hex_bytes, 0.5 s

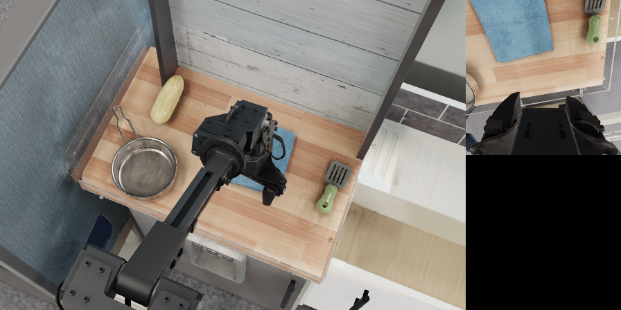R 23 741 281, 4 99 -11, 86 -9 -51, 56. Camera 850, 0 92 40, 100 0 0

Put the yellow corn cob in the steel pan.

95149F7EE85394C79C000
